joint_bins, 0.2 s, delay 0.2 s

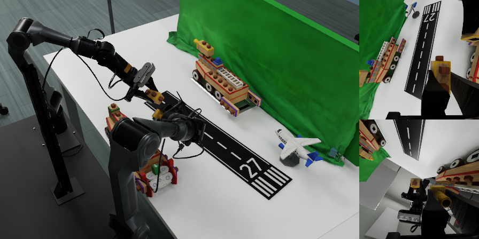R joints 17 94 -52 79 60 26, 264 -21 170, 3 90 -43, -85 -21 -49, 30. L joints -34 78 -52 -6 27 47, 302 88 163, 53 -39 -76, -85 -34 -41, 31. Camera -192 -832 994, 41 62 -67, 84 -55 0

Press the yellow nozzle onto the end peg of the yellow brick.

129 128 128 128 127 128 0 128 127 128 124 128 133 0
